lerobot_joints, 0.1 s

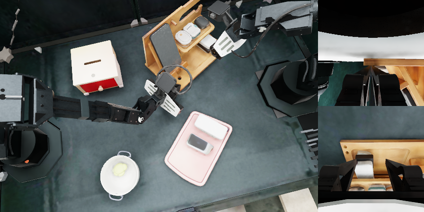R joints -33 -19 51 -16 39 40, 175 -244 76, 32 19 -93, -50 86 1, 54. L joints -1 30 22 -55 -38 33, 90 -80 23, 48 -77 -42, 85 53 -1, 0. Camera -181 22 665, 32 -3 -95, -22 -97 -5
{"right_j1.pos": -33.2, "right_j2.pos": -18.6, "right_j3.pos": 51.3, "right_j4.pos": -16.0, "right_j5.pos": 39.2, "right_j6.pos": 39.5, "right_grip.pos": 98, "left_j1.pos": -1.4, "left_j2.pos": 30.5, "left_j3.pos": 22.2, "left_j4.pos": -55.0, "left_j5.pos": -37.6, "left_j6.pos": 32.7, "left_grip.pos": 0}

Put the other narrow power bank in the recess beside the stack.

{"right_j1.pos": -21.6, "right_j2.pos": -20.2, "right_j3.pos": 52.7, "right_j4.pos": -21.8, "right_j5.pos": 40.7, "right_j6.pos": 52.7, "right_grip.pos": 100, "left_j1.pos": -1.1, "left_j2.pos": 31.9, "left_j3.pos": 23.4, "left_j4.pos": -55.6, "left_j5.pos": -36.8, "left_j6.pos": 32.4, "left_grip.pos": 0}
